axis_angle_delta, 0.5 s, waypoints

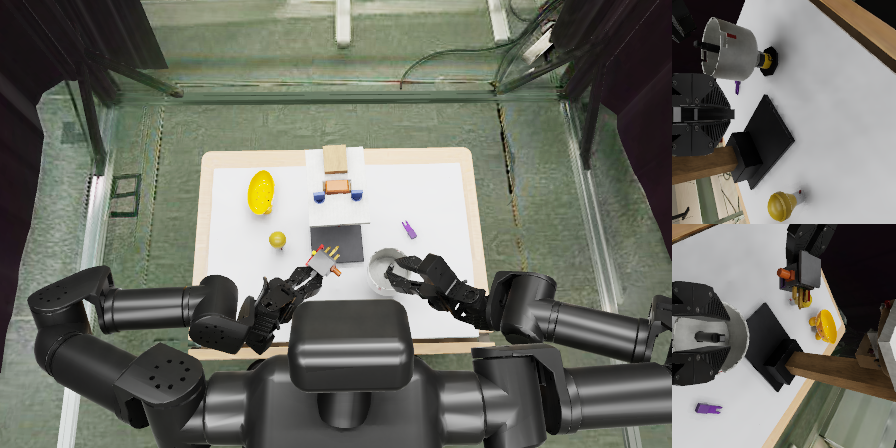R 295 -140 186, 46 53 -71, 77 -64 2, 29. L 288 54 178, 54 -46 -71, 65 76 0, 12. Camera 3 16 1334, 34 -1 -94, -2 -100 1

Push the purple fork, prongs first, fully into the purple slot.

right position: 4.9 -5.1 0.0; rotation: -0.33 0.44 -0.84 11.8; gripper: 3.0
left position: -0.1 0.0 0.1; rotation: 0.29 -0.40 -0.87 0.1; gripper: 0.0
